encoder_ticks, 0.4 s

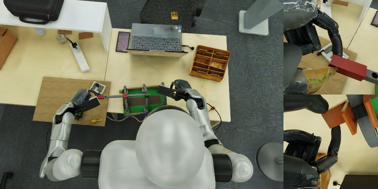R joints -26 0 18 -93 52 45 27, 409 -109 137, -4 35 -93, 99 10 0, 21, tips 28 112 124, 18 140 134, 2 107 74, -19 110 78, -39 109 74. L joints -3 30 2 -99 -22 -26 -8, 355 305 165, 8 -64 -77, -99 -12 0, 15, tips 56 -116 111, 56 -139 127, 28 -105 67, 7 -114 72, -12 -119 68. Camera -21 46 1323, 33 1 -94, 3 -100 0
1753,2051,2250,985,2643,2557,2352,21,28,112,124,18,140,134,2,107,74,-19,110,78,-39,109,74,2015,2389,2068,920,1798,1750,1959,15,56,-116,111,56,-139,127,28,-105,67,7,-114,72,-12,-119,68

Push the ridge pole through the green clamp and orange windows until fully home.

1753,2051,2250,985,2644,2557,2352,0,28,111,125,18,139,134,2,107,74,-19,110,78,-39,109,74,2013,2375,2061,912,1793,1756,1973,0,55,-116,112,56,-139,127,28,-105,67,7,-114,72,-12,-119,68
